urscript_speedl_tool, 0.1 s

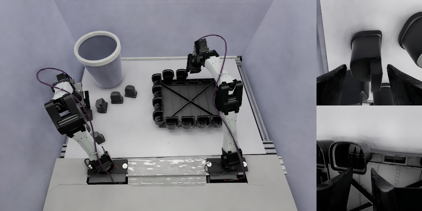R 186 843 725, -26 82 52, 96 28 3, 29. L -444 896 476, -4 98 17, 97 -1 25, 66. Camera 960, 0 87 49, 100 1 0

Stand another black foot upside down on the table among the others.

speedl(in_tool([0.000, 0.000, 0.000, 0.00, 0.00, 0.00]), a=5) # right
rq_move(167) # right
speedl(in_tool([-0.066, 0.078, -0.209, 0.01, -0.02, -0.04]), a=5) # left
rq_move(58) # left
